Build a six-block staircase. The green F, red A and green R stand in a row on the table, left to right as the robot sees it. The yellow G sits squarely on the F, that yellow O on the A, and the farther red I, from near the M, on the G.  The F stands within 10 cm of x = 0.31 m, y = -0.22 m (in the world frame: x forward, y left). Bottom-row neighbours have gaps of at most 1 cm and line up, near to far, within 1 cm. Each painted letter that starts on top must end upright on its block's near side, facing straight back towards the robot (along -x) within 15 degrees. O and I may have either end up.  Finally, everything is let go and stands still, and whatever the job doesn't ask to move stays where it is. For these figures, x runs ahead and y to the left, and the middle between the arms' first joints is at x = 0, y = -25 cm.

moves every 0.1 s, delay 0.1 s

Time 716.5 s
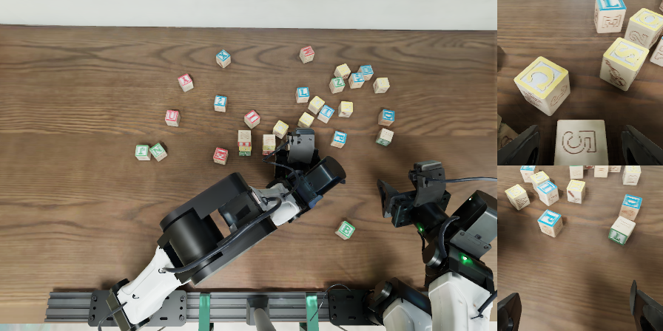C571 R583664295483556581598499521069 L534689326500550587600499500053

L497503497
L498503497
R496500503500497499500 L499492492501500500500
R492501507500494499500 L500482487502500499500
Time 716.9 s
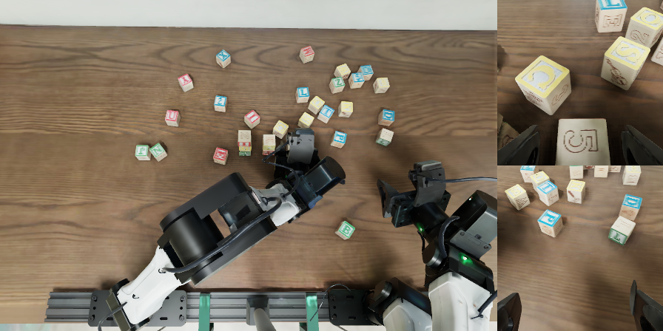C571 R583664295483556581598499521069 L534689326500550587600500500053

R487503512498490498493 L500474481503500498500
R484505516497486497493 L503462478505500496500
R479506519495482496489 L502449479506502496506
R476506521494479496493 L498445481506503497506
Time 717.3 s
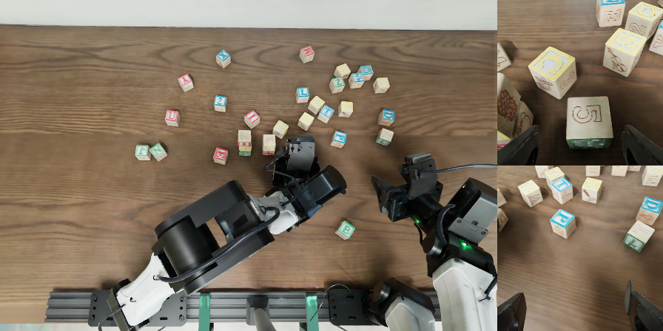C571 R579666299475560576595501531061 L533686320500549587600503499054

R482504514497484496500 L497457487504502497500
R484502513498484496492 L494458492503505498500
R481502514497483496492 L489458494501507499500
R480501516497483496500 L488457496500509499500
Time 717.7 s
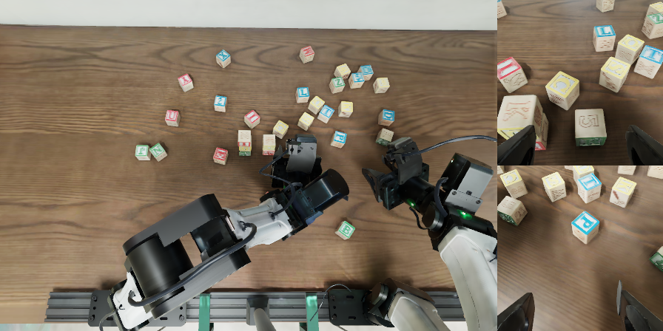C571 R573667304464566566588501547051 L531674317503545589600501496058

R479501517498482496491 L484455496500511497500
R478502517497480495491 L476461494500513498500
R481502515498482496500 L478470493500512499500
R482502515499483495492 L477478491500513499500
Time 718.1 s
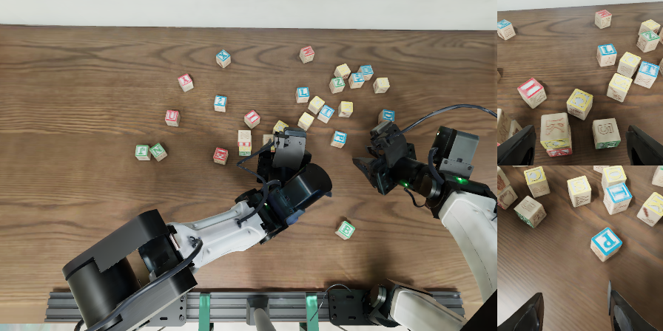C571 R567668310455570555578502563041 L524662316510545589599500488058

R482503515498483495492 L472487489499514499500
R481504515498482494500 L466492488499514500500
R482505515498482494493 L467492488500515499506
R483506515499482493493 L468494487500516499506
